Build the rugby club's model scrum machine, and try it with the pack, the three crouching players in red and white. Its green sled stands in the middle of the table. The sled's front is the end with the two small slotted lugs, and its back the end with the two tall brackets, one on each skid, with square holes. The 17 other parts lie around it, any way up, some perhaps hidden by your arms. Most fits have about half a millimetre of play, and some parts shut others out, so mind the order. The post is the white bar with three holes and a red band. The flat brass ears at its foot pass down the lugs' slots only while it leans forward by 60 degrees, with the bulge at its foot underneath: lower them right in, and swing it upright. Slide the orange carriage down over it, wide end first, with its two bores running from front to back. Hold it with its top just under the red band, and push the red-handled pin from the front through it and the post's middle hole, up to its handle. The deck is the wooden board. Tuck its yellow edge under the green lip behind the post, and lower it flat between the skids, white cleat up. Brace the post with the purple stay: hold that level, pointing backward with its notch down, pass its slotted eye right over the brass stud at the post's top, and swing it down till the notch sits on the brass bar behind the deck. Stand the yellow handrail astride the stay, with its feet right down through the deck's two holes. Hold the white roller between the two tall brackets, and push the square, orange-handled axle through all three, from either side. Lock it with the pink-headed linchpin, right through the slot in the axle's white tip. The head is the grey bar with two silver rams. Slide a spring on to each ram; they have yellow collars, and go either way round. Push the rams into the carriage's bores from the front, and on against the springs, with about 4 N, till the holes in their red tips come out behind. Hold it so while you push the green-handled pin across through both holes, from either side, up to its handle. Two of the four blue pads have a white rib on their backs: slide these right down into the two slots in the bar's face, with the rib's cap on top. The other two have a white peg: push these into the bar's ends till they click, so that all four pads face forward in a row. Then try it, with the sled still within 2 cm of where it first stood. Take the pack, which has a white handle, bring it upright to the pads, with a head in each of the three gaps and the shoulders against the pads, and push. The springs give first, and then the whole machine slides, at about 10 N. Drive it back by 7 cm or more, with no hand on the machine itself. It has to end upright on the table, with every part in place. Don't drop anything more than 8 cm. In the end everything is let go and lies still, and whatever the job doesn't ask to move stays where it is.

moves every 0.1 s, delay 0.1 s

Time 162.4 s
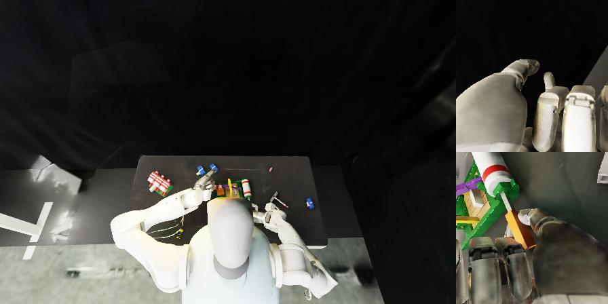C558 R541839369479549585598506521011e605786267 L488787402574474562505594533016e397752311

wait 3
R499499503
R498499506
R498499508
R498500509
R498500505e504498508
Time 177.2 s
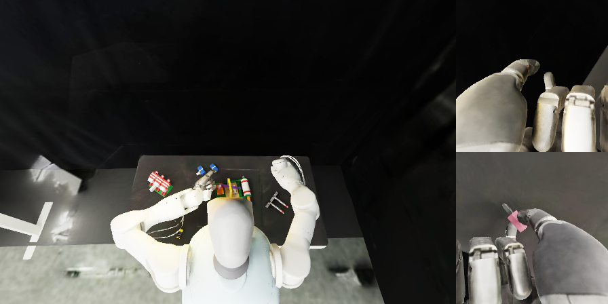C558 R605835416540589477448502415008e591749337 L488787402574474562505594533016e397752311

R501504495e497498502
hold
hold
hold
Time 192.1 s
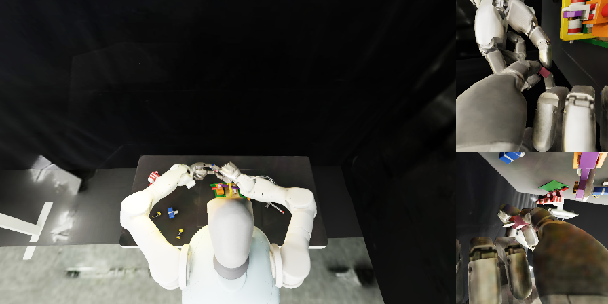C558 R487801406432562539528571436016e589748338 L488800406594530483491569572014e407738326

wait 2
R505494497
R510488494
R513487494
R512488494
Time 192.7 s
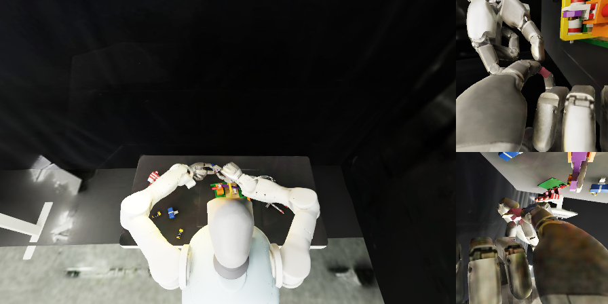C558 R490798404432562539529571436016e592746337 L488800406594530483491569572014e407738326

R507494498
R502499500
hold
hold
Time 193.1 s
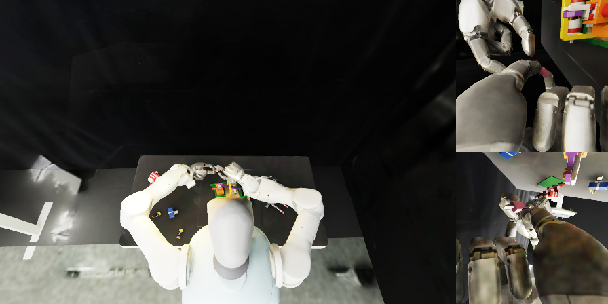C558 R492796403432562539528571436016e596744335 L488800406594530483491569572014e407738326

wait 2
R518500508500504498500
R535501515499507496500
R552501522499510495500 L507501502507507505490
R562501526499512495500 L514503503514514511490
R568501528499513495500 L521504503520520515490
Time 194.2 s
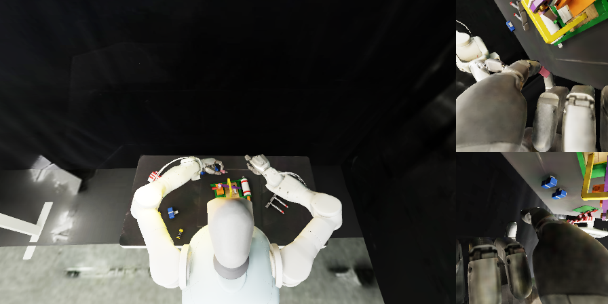C558 R539797421457572555517566427016e611739325 L499803407566569470511530595014e420734335

R549500520499509496500 L525506504525525519490
R535500514499507497500 L526507503525526519490
R522500509500504498500 L526508504526526519490
R510500505 L526509504527526520490
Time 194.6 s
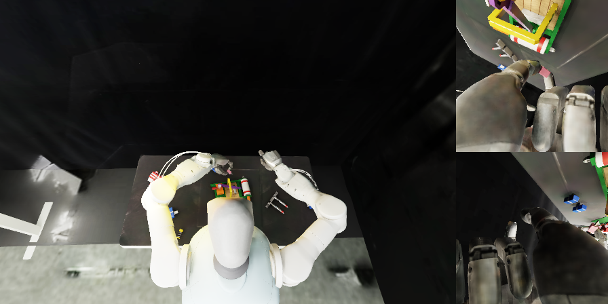C558 R557797428468575558511564424016e613737323 L508807409532593483544501590014e433728341

L527510504527526520490
L527511504527527520490
L527513504527527521490
L527516504527526521490
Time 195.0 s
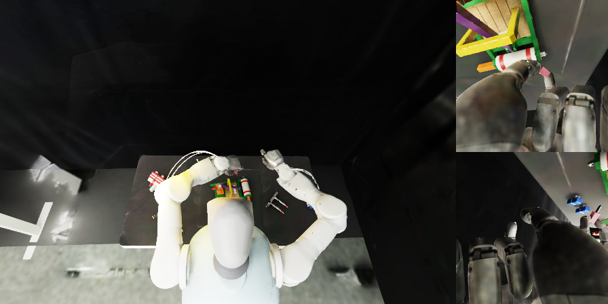C558 R559797429469575559511564424016e614737322 L519813412501598518578487561014e449724343

L527518504526526520490e533508500
L524520502522523517490e526517499
L520524501519519514490
L513522501512512509490
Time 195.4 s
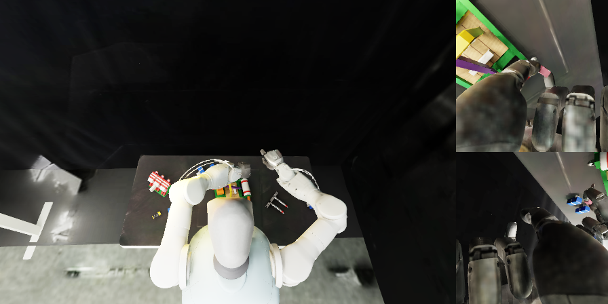C558 R559797429469575559511564424016e614737322 L528821414489583555597496525014e462728343

L507519500506505504490
L502510501503502501490e498514500
L502503499e494508501
hold
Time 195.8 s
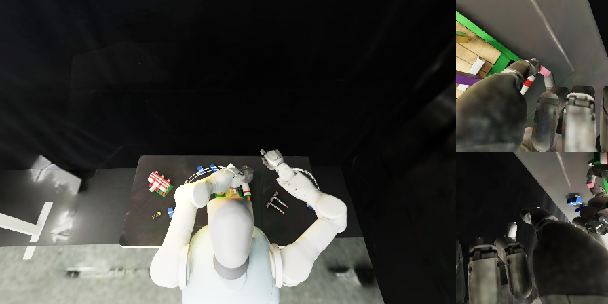C558 R559797429469575559511564424016e614737322 L531827414490577563599500516014e467733342

hold
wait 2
L499496501495494496490
L498492502490488491490
L497490503488484489490
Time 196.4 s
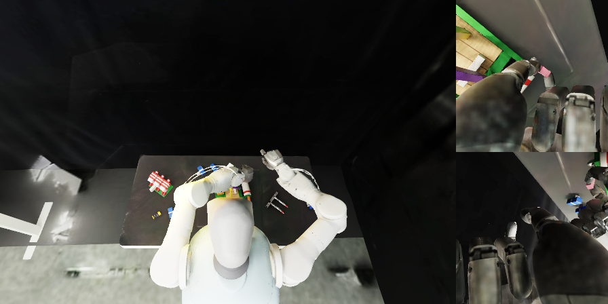C558 R559797429469575559511564424016e614737322 L531826414489581558597497522014e465734342

L498490502486483488490e482509501
L498492502489487490490e484511501
L497495502492489492490
L499497500496494496490
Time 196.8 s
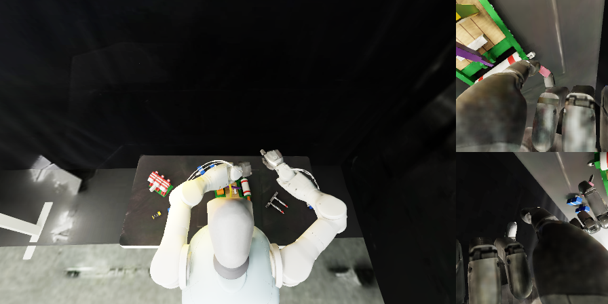C558 R559797429469575559511564424016e614737322 L530822415492591541589488544014e459737343

hold
hold
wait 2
L501503500505506504490
L501507499509512509490
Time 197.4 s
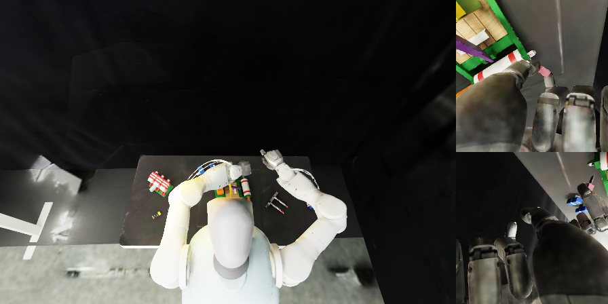C558 R559797429469575559511564424016e614737322 L530822415492592539587487547014e458737343

L503510498512516511490
L503510498514517512490
L503508497511514510490
L502506498508510507490
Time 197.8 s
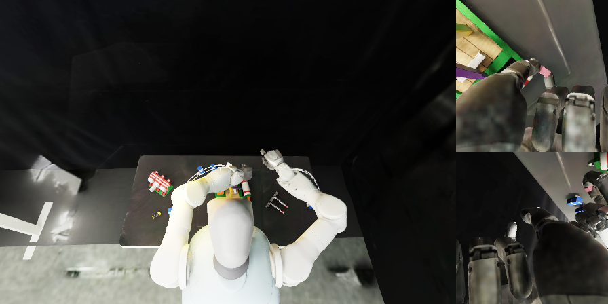C558 R559797429469575559511564424016e614737322 L531826414489581558597497523014e462736343

L501503500504505504490
hold
hold
hold
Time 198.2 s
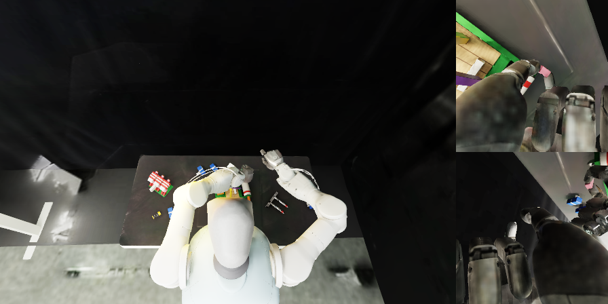C558 R559797429469575559511564424016e614737322 L531827414489577563599500517014e464736342

hold
L500502499499501498490
L501505499498501496490
L501507500499500497490
L501509500499500498490
L501506500
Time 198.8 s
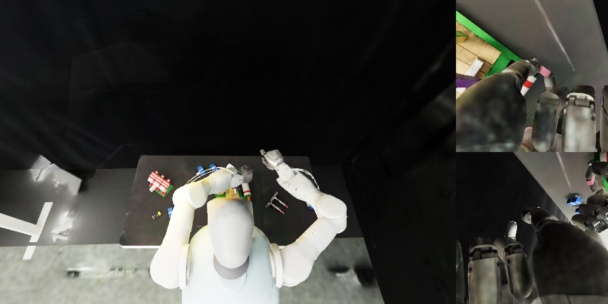C558 R559797429469575559511564424016e614737322 L531829414493578562599497516014e464738342

L500502499
hold
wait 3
L500503501
L500506502
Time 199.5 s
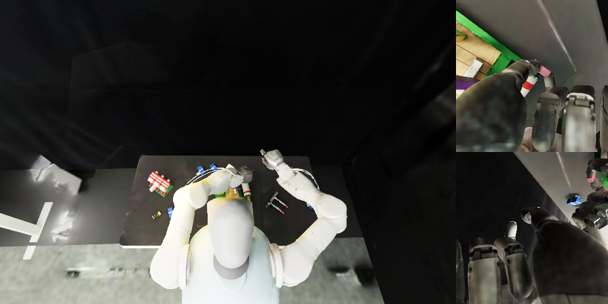C558 R559797429469575559511564424016e614737322 L531830414493579561599496516014e464739342

L500507500
L500507500
L500504500
hold
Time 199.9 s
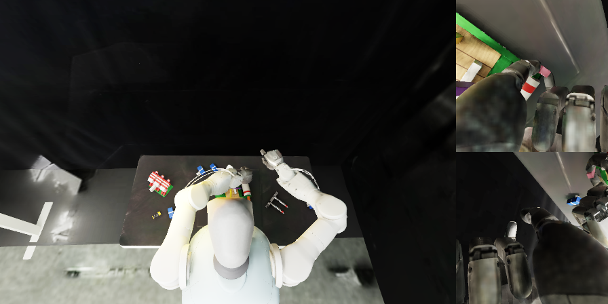C558 R559797429469575559511564424016e614737322 L531833415493579561599496516014e465742342

hold
hold
L500500500501500500514
L500500500501500500512
L500500500500500500508
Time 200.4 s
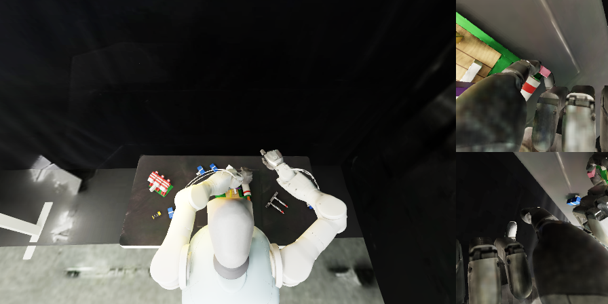C558 R559797429469575559511564424016e614737322 L531833414493578562599496515017e465742342

hold
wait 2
L499493497
L498486493
L496483494
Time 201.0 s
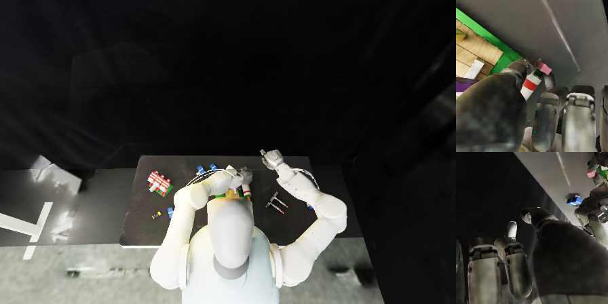C558 R559797429469575559511564424016e614737322 L531831413493579562599496515020e464739342

L496483493
L497490497
L499497500
hold
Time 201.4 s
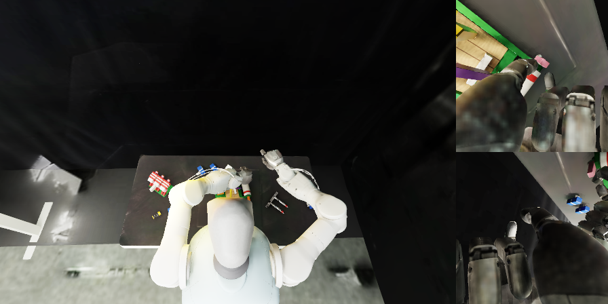C558 R559797429469575559511564424016e614737322 L530826411493578562599496515020e460733343

hold
hold
R500500500500500500509 L496486498496494495500
R500500500500500500509 L493473496491488490500
R493491489495500498505 L485463497486482486500
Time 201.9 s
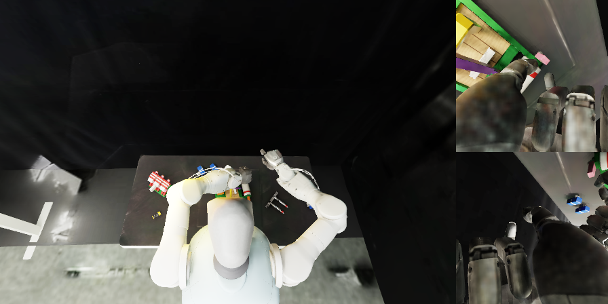C558 R559797429469575559511564424022e614737322 L529822410494582557597492522020e456731343

R486483479490500497500 L480458495482478483500
R484485464485497494500 L473461500482475482500
R480492449481493491500 L468466502481474481500
R490508447483490490500 L461473505482475482500
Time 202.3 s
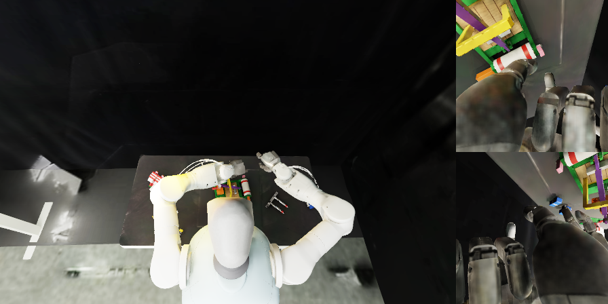C558 R552792416473586542518548414025e618731318 L520806408502595532580479557020e439725342

R497523446486487490500 L455478509483475482500
R507535449490486489500 L448486510485475483500
R514540453494485488500 L444492509486477485500
R519544457498485486500 L440499509488479486500
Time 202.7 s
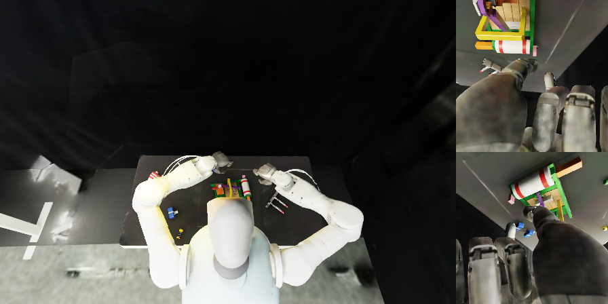C558 R552803393482596520542526413025e622729312 L501798411520597511547481586020e420726336

R521544461501485486500 L439504507490480486500
R523544463503485484500 L437510505492481488500
R525543466506485483500 L436514504493483489500
R522535472507487485500 L444517502495486491500
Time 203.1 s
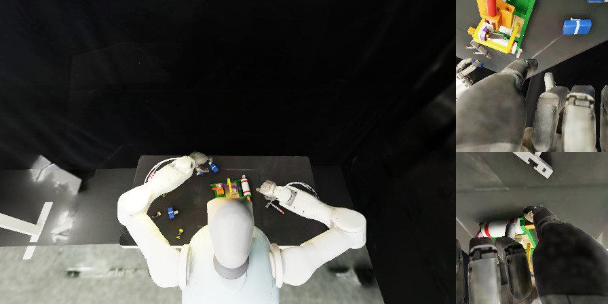C558 R561822376500598521566515427025e625731307 L475800414536593505516488598020e406730326

R519527477507490486500 L451518500497488493500
R513514485505493489500 L466515499498492495500
R508504491503496493500e499491503 L479512499499496497500
R504500497502498497500e498491504 L491506499
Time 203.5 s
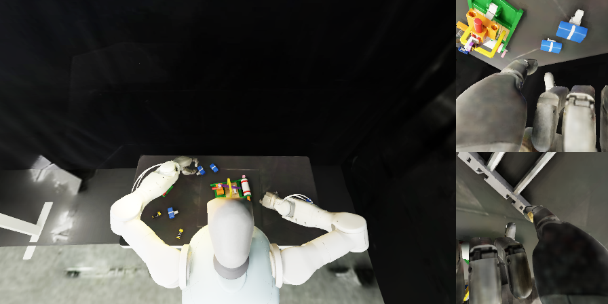C558 R568832367515594530578507438025e626732304 L457807414544590507500492600020e400734320

L497501499
hold
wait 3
R499509502
R499520504
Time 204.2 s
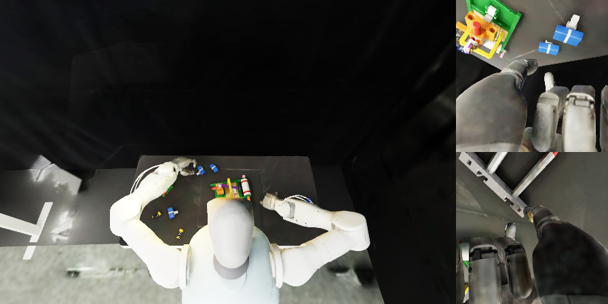C558 R569832367516594531579507439025e625730306 L455807414545589507499492600020e400734320

R499519502
R500514501e488495520
R500511501e487492520
R500508502
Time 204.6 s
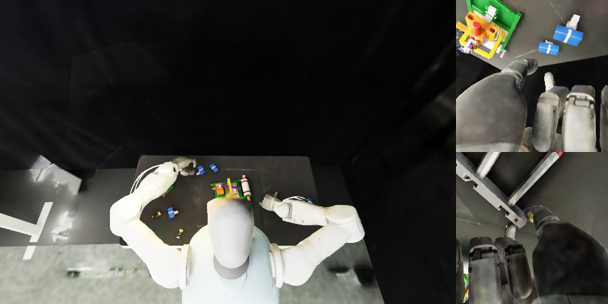C558 R569839368516594531579507438025e622731313 L456807414545589507499492600020e399734320

R500505501
R500502500e497498505
hold
hold
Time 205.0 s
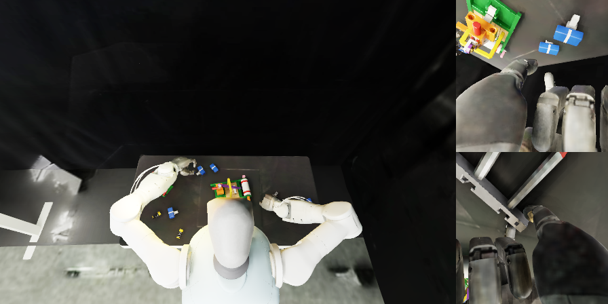C558 R569841369516594531579507439025e620730316 L456807414545589507499492600020e399734320

hold
hold
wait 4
R499500500499500501474 L489496487499495501512
R500500500499500501474 L477491474498491502512
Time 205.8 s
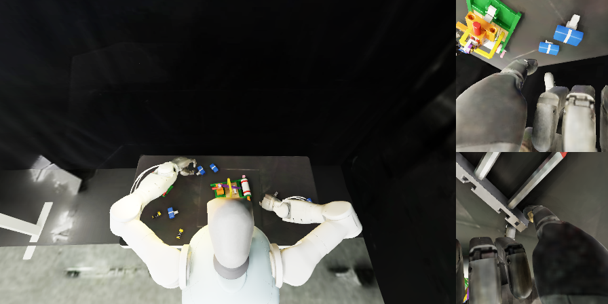C558 R569841369516594531579507439018e619729316 L455807413544589507498493600023e398734318

R500500500500500500493 L464495464498488502505
R500500500500500500493e490490512 L458500458498485502500
R500488500499500500493e492480508 L461505462498486503500
R498475501499500501493 L467508468498488502500
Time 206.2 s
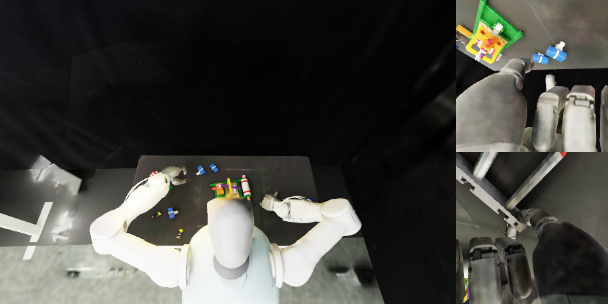C558 R568840369515594530579507439011e618727317 L441806398540591512480496598030e388731301

R493471503494506506493 L471512470499490502500
R486471504488511510493 L473514471499490502500
R477469505485514513493e497486500 L475515474498491501500
R471469505483516515493e495488503 L477516476498492501500
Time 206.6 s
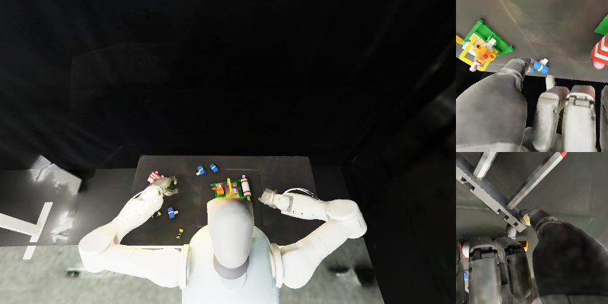C558 R563828369507598516571507429011e620721314 L429811385535592516466497594030e383732287

R466471504483515515493 L480516479499493502500
R464474502484515515493 L482515481499493502500
R460477500484515515493 L481517479499493501500
R458480498485515515493 L480518478499493501500
